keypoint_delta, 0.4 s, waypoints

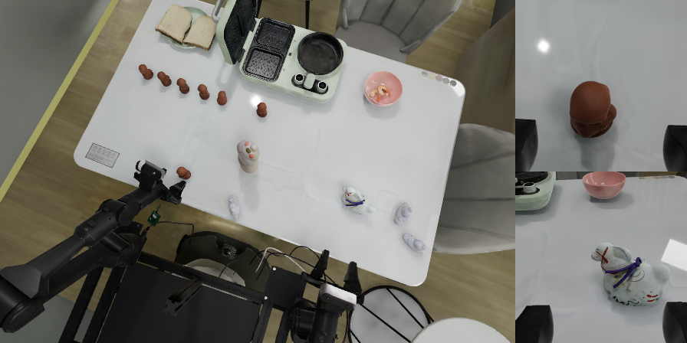R 209 746 -74, 34 31 89, 93 0 -36, 55. L -266 856 162, 38 75 54, 86 -6 -51, 61. Camera 944, 0 98 21, 100 0 0

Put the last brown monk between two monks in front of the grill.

R500501500496499502504499499 L522557526489505512476496508
